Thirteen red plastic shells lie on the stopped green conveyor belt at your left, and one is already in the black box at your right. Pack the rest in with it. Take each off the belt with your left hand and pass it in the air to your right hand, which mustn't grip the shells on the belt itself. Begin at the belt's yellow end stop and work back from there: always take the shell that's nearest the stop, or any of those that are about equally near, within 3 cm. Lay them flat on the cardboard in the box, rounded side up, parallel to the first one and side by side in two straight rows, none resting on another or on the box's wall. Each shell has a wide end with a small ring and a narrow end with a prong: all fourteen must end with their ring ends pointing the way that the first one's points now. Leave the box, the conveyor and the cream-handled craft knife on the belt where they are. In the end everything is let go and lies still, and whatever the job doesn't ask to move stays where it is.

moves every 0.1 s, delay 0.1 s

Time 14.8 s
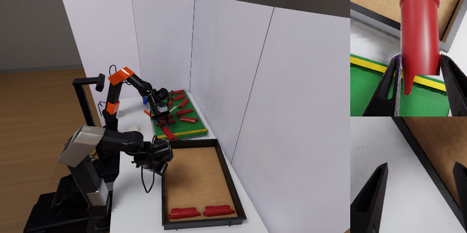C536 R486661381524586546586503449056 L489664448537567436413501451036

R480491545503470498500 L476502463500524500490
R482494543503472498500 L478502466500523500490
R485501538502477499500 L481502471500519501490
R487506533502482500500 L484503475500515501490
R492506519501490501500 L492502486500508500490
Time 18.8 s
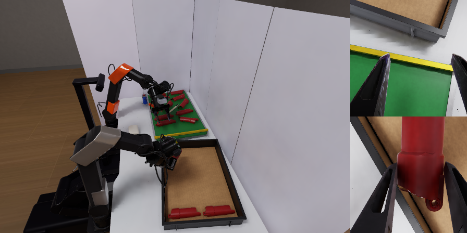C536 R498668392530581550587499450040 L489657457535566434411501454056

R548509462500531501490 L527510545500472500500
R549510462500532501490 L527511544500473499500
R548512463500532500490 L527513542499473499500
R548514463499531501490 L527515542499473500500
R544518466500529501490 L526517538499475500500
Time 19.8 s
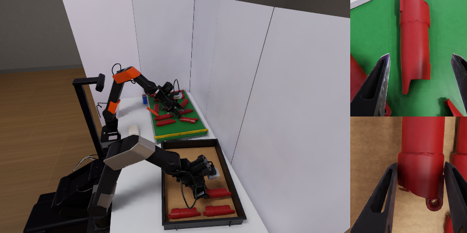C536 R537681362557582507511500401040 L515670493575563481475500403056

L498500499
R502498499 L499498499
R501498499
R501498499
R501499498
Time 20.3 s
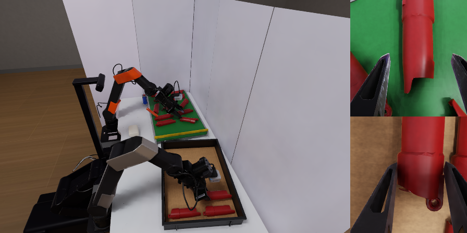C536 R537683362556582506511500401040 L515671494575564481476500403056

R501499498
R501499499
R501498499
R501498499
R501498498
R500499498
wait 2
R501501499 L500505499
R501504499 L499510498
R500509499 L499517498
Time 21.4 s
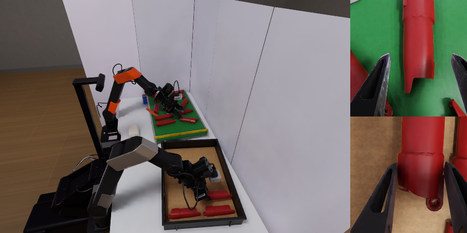C536 R538682362557582506511500401040 L515671494576563482477500403056

R499512499 L499521498
R499512498 L499523499
R499511498 L498521499
R499507499 L499515499
R499505499 L499511498
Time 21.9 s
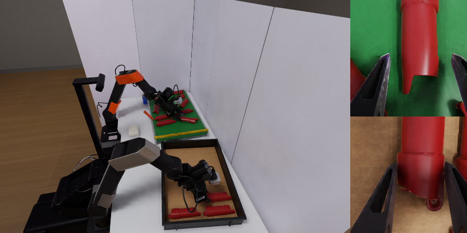C536 R538686362557582506511500401040 L514678494576563482477500403056

R500503499500500500514 L500506499500500501460
R500502499500500500509 L499504499500500501460
R500501499500500501507 L500503499500500501460
L500503499500500501466
R500497498 L500499499500500501466
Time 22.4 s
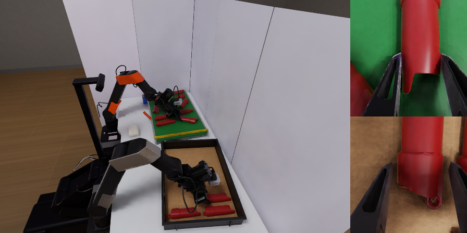C536 R538688362557582506511500401048 L514680493576563482477500403036

R500492498 L499495499500501501466
R500483498 L499486499
R501476498 L499479499
R494469507499495499509 L497473494500504498490
R485467515498488499509 L493473489500507498490
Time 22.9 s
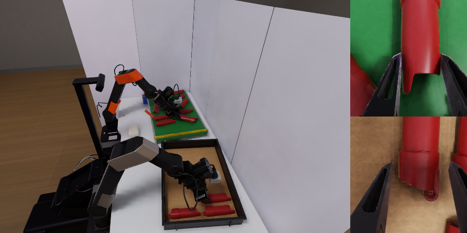C536 R537682362555583506511500401050 L513675493574565482476500403036

R473468528498479500506 L483479480500514499490
R465468538498473500500 L476483474500519499490
R460471542498471500500 L472487472499520499490
R459473543498471500500 L470492472500520500490
R458476543498471501500 L470496472500520501490
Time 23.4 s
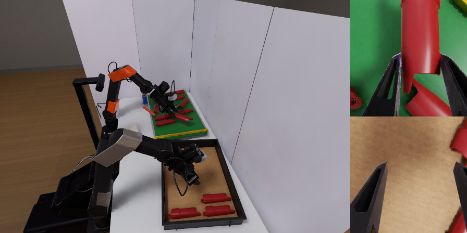C536 R522671377546586524550497414057 L504666483567563462451500413036

R458478543497470501500 L470496471500520501490
R458480544497470501500 L471497472500520500490
R458481545498470502500 L471497471500520500490
R458483545498469502500 L470499472500520500490
R458485545498469502500 L470499471500521500490
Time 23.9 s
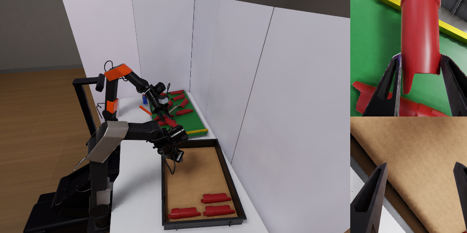C536 R501662397526589538587496451057 L489665469550564441423501436036

R457488546497469502500 L470500471500521501490
R458490546497469502500 L470500471500520501490
R460494545497471503500 L473499473499519500490
R462497543497473503500 L475499474499518500490
R469503538498478503500 L480500478500516500490
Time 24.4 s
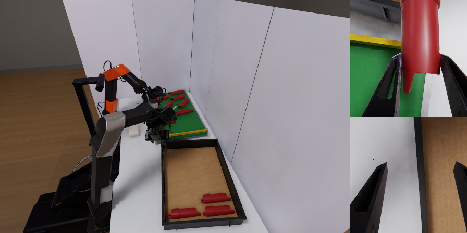C536 R481656418503591541600497501057 L474665455526564428406501466036

R475508533498483502500 L482501480500514500490
R486507518498491502500 L491502489500507501490
R494504506499497501500 L498500497
hold
hold
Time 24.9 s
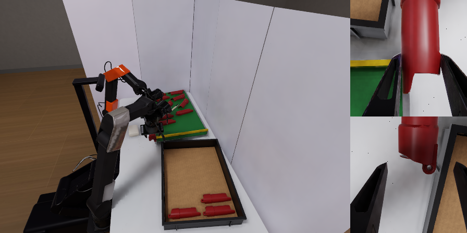C536 R473658428492592539598500520057 L469665450515564425402500480036

hold
hold
hold
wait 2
R499504502
R498508504
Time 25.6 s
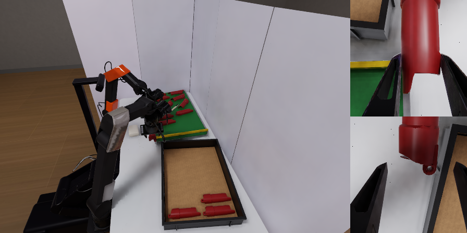C536 R473657428492592539598500520057 L469665450515564425402500481036

R497513506501501500500
R496515509
R496513508
R496512508
R497509506
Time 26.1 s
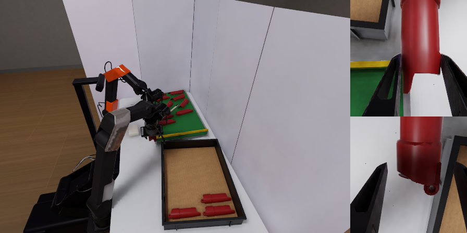C536 R472663432493591541598499519057 L469665450515564425402500481036

R498507504
R499505502499500501460
R499504501499500501460
R499502500499500500460
R499502500499500500461
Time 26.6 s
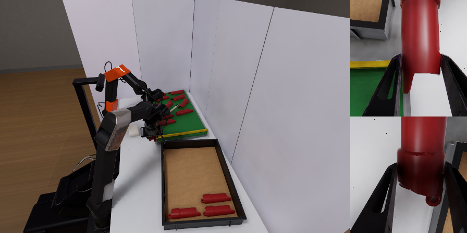C536 R472665433493591541598499519040 L469665450515564425402500481036

R499502500499500500461 L500500500500499500522
R500502500499500500461 L500499500500499500522
R500503500 L499497503500500500518
R500503500 L498494506
R500504498 L497487513
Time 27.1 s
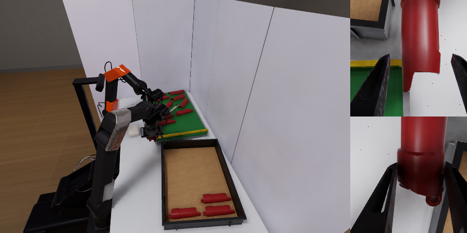C536 R472665433493591540598499519040 L469665450514564425402499481056

R500504497 L497479518
R505497485500506501490 L500480521499492498500
R509490474500512500490 L503484521500485498500
R517487460501522499490 L502492521500477499500
R519488452501528499490 L504498521500472500500
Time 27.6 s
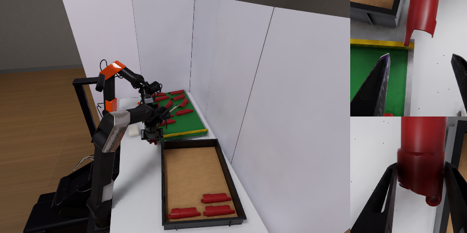C536 R474665426496592540600501508040 L469657459526564427406500466057

R521491447500531499490 L502502519500471499494
R521493448501532499490 L502504517500471499494
R521497449501532499490 L501505514500472499500
R521499449500532498490 L502506513500472500500
R520501449500532499490 L502507511500472500500
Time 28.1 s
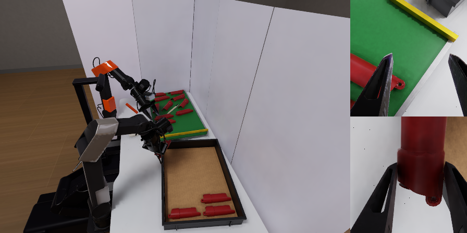C536 R484664403517592536590501455040 L473659470561564453439500421051

R519503450500532499490 L502508511500472500500
R520506450499532499490 L502510510500473500500
R520508450500532500490 L503511510500473500500
R519512450500532500490 L503514510501472501500
R519515450499532500490 L504515509501472501500
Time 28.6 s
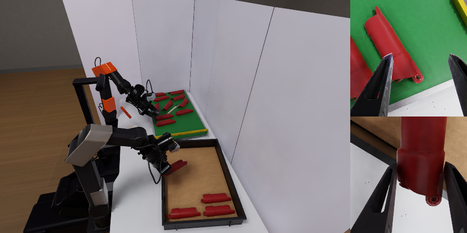C536 R494667379534592522553501415040 L476662478577563491490498401051

R517521454499530501490 L505514507501474501500
R516526458500527501490 L505514507501476501500
R510532470500519502490 L504516504501482501500
R505535479499512502490 L503518502501486501500
R501522490499505502490 L501512501501493501500
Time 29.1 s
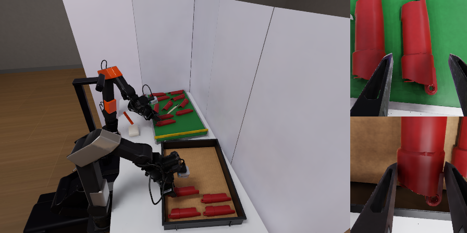C536 R501677361541591506512501401040 L479669483573564524533498406051

R498509497 L500504499
hold
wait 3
R500503500 L499503499
R499506500 L499509499
R498510499500499500490 L499516499
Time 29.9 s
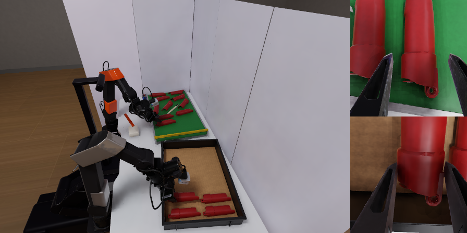C536 R501682359539592504509500400040 L479672483572564527537498407051

R497514499 L498520500
R498513500 L498521500
R499513500 L498519500
R499509500 L499514501
R499507500 L499510501
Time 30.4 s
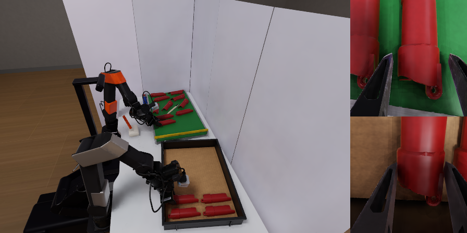C536 R501686359540592504509500400040 L479678482572564527537498407051

R499504500500500501514 L499506501501500500460
R500503500500500501509 L499504501501500500460
R500502500500499501506 L499504501501500501462
L499504501501500501462
R499497500 L499499500500500501462
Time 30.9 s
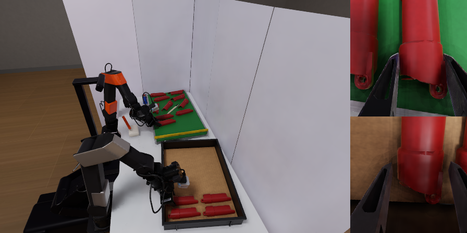C536 R501688359539592504509500400048 L479680482572564527537498407040

R499493500 L499495501
R500484500 L499486501
R501477500 L500478500
R504467508500500497509 L506472488500502495490
R505462517500501495509 L510471477500503492490
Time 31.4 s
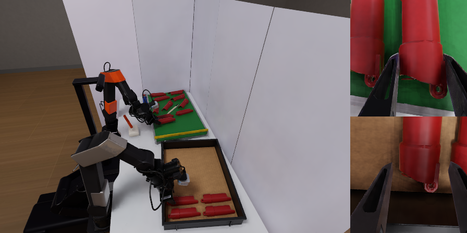C536 R500682359538593504509500400049 L479674482572564528536500407040

R508455535500500491506 L515476459501507489490
R509452547501500489500 L519481447502509486490
R510452557501498488500 L519489441502510486490
R510455560501498488500 L519493442503509486490
R511459563501498488500 L519495444502509485490
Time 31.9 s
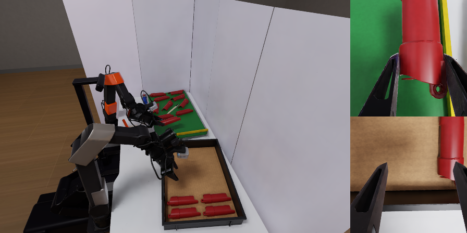C536 R505660376552585501502500400056 L487663461587545520524497403040

R511464563500498490500 L519497445502509486490
R511469563500499490500 L518498447502508487490
R513473564500499490500 L518498447501508486490
R512482559500498493500 L517500449501508487490
R513489554500499494500 L516502451501507488490
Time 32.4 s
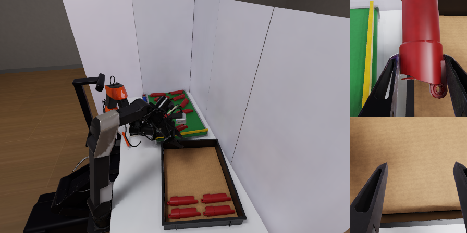C536 R511640403569573500499501400056 L496658435598521507508498400040

R514500544499500496500 L514502457501507489490
R514508538499499497500 L511502461501507490490
R509511521 L506502480500503495490
R503509508 L503502495
R500504502
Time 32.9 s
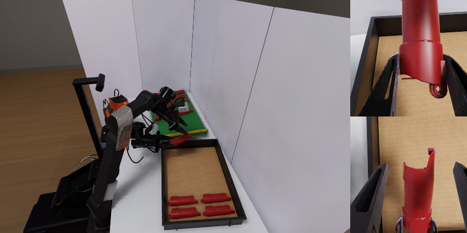C536 R516639419573568500499501400056 L501659419600507499499501400040

L501498501
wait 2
R500505500
R501509499499498500500
R500514498
R500516497
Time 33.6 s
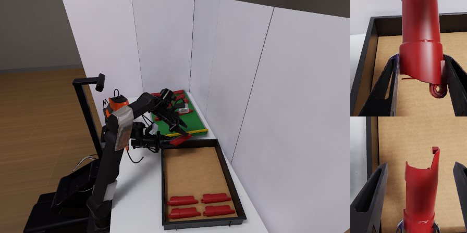C536 R516642419574568500500500400056 L501659419600507499499500400040

R500515497
R500514496
R500509497
R500506497
R501502498500500499460
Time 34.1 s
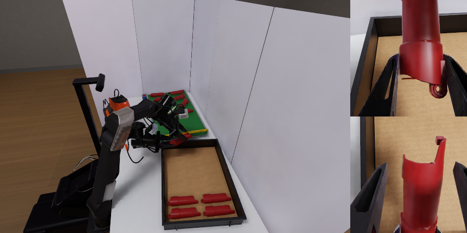C536 R516648419573568500500500400056 L501659419600507499499500400040

R501501498500500499460
R500500498500500500460
R500499499500499500465
R500499499500499500465 L499500500500500500518
R500499499500499501465 L499500500500500500518
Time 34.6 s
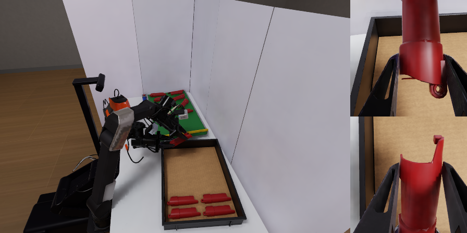C536 R516649419574567500500500400036 L501659419600507499499500400041

R501499499 L495499500500500500514
R502500499 L491500501
R504501499 L481500500
R506501499 L473500499
R510504492499500503490 L470500508501499503500
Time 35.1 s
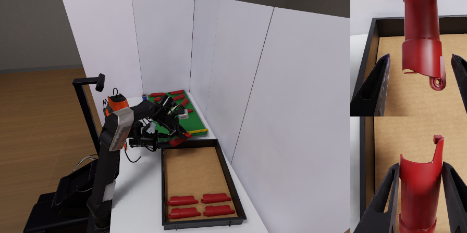C536 R517649418574567501501500400036 L497657419600506499499499400056

R513508486499500506490 L471501518500497505500
R512513473499500510490 L475502537500495509500
R509517465499499513490 L477504550500494512500
R506518458499500514490 L481503558500492513500
R504518457499501514490 L485503560500492512500
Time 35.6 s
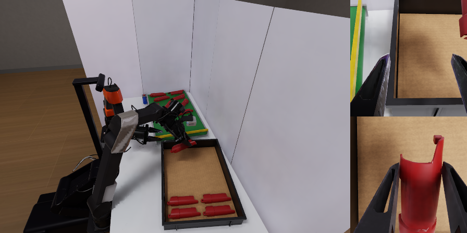C536 R520653412565576503504500400036 L485658430598517503504495400056

R501518457499501514490 L489505562501491513500
R500519458499500514490 L489507562500491513500
R499521458499500514490 L490507563500491513500
R499522459499501514490 L490508565500491514500
R498525460499500514490 L492510567499491514500
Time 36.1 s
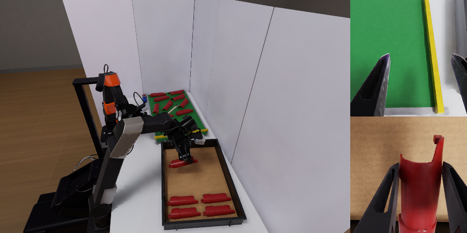C536 R520663393544590503507500400036 L479661459591538516520494402056

R498528462499500514490 L492510567499491514500
R497529465499501513490 L492513564500490513500
R497530470499501512490 L493514560500490512500
R497529479499500509490 L494519547500493510500
R498527486500500506490 L495521538500494508500
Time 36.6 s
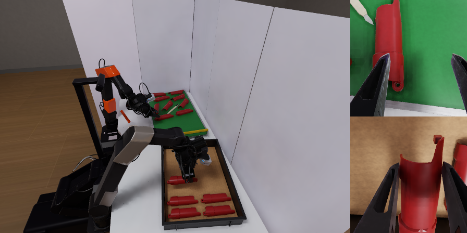C536 R519676376523597502509500400036 L476667490576560526535497406056

R499515494 L496514521501497505500
R499505497 L498506509502498502500
L499502502
L499502501
L499503500
L498503501
L498502501
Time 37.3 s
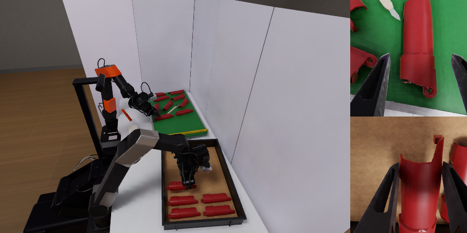C536 R518681374519598502509500400036 L476670497572563529538498408056

L498503501
L498503501
L498503501
L498503501
L498503501
L499502500
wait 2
R500504499500501499490 L500505500500500500505
R500508499 L499510500500500500505
R499512498 L499517501
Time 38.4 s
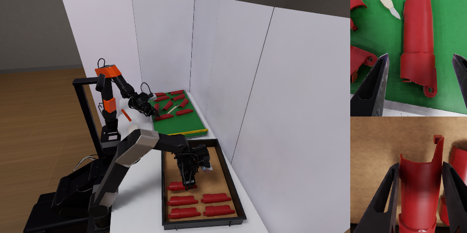C536 R519682374520598502509500400036 L475671497572563529538498408060

R499514498 L499521501
R499514499 L499521501
R498513499 L498518501
R499510500 L499513501
R499508500 L499509501
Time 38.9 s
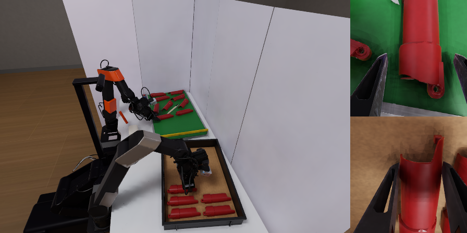C536 R519687373521598502509501400036 L475679497572563529539498408061

R499504500499501501514 L500505501500500501460
R499503500499501501509 L500503501500500501460
R499502500500500500507 L500502500500500501460
L500502501500500501461
R499497500 L500498501500500501461
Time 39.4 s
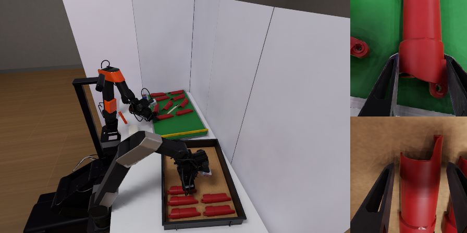C536 R519689373520598502508501400044 L475680497572563529538499408040

R499492500 L500493500500500500461
R500483500 L500485501
R500477500 L501477500
R501471506500500497513 L507471489500500496490
R501468512501500495513 L512470478501501493490
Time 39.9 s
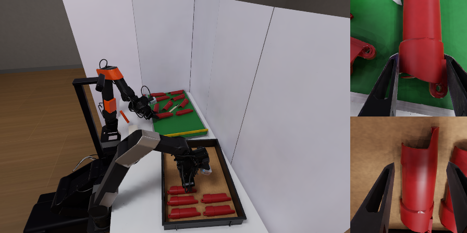C536 R518684373519598502508500400044 L474677497571565529538500408040

R501463525502499490508 L520475459503504488490
R500460535502498487500 L525481446504505485490
R498458542502496485500 L526489439504506485490
R498459544502496484500 L526492438505506485490
R497461545502496483500 L525494441505505485490
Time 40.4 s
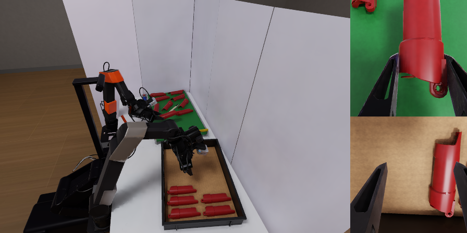C536 R519666386536593504509501400057 L485664476585543529534498406040

R497463547503495483500 L525496443504505486490
R496464548503495484500 L523497446503504486490
R497465548503496484500 L522498449503504486490
R497467550503496483500 L522499450503504487490
R497470550503495483500 L522500451503503487490
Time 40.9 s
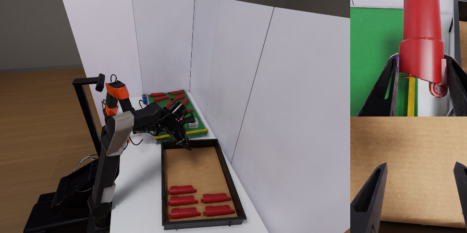C536 R519648407561579509514501401057 L497660450595518525526499403040

R496475549503495484500 L521500452502503487490
R496479547502496486500 L520501453502504487490
R497491539501497490500 L516501460502503489490
R498502532501497492500 L512501467500503491490
R498506516500499496500 L507501483499502495490
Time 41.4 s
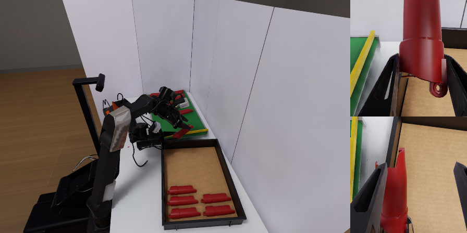C536 R519636426578560516519501402057 L506660429598497521521501402040

R497505505 L504499497
L502497502
L501497501
L501497501
L501497501
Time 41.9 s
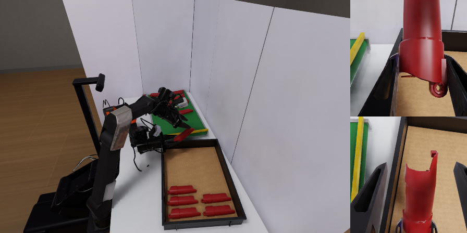C536 R519638429579559516520500402057 L507661426598495519519500402040

L501497501
L501497501
L501497501
L501498501
hold
hold
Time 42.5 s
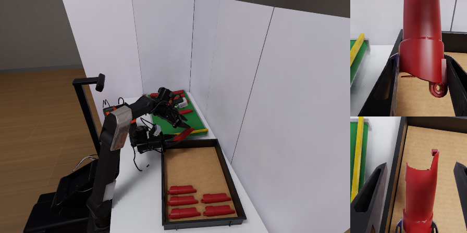C536 R519638429579559516520500402057 L507660426598494519519499402040

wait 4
R501504499
R502509498
R503514498501500501500
R503517498
R504516497
R503515498
